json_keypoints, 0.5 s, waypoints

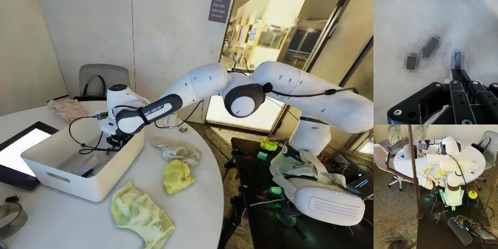R 803 -2 32, 10 -8 -99, -78 -62 -3, 8. Camera 454 548 594, 5 -85 -53, -98 -15 14
{"arm": {"points": [791.8, 6.7, 151.6, 814.3, 6.3, 32.9, 792.5, -11.0, 32.1]}}

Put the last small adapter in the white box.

{"arm": {"points": [791.8, 6.3, 153.0, 811.7, 2.2, 34.3, 796.0, -10.2, 33.8]}}
